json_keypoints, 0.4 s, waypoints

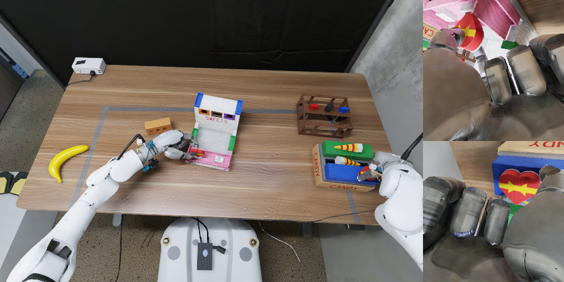R 417 -536 115, -21 -16 -96, -62 78 0, 56, tips -69 -133 231, -67 -201 232, -28 -145 132, -7 -147 129, 13 -153 122. L 524 59 63, -14 -70 -70, 98 -21 1, 13, tips -63 156 215, -64 178 217, -33 152 123, -12 153 120, 8 159 113. Camera 157 1 848, 46 0 -89, 1 -100 0
{"right": {"points": [442.5, -516.1, 230.2, 441.1, -565.6, 114.4, 393.3, -505.9, 114.7], "thumb": [-69.0, -132.7, 231.1], "index": [-67.0, -201.5, 231.7], "middle": [-28.2, -145.2, 131.8], "ring": [-7.2, -146.8, 129.1], "little": [12.6, -152.9, 122.1]}, "left": {"points": [541.3, 142.4, 147.5, 540.4, 55.3, 63.4, 508.0, 62.2, 63.1], "thumb": [-62.9, 155.7, 215.4], "index": [-64.2, 178.1, 216.6], "middle": [-32.6, 151.8, 122.5], "ring": [-11.6, 153.2, 120.2], "little": [8.3, 159.5, 113.2]}}

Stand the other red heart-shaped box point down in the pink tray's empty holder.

{"right": {"points": [442.7, -516.0, 230.2, 433.7, -555.9, 114.5, 401.3, -515.3, 114.6], "thumb": [-66.6, -137.9, 230.8], "index": [-64.6, -195.0, 231.7]}, "left": {"points": [540.6, 141.3, 142.5, 533.0, 55.6, 58.2, 513.4, 59.8, 58.1], "thumb": [-63.0, 155.5, 215.5]}}
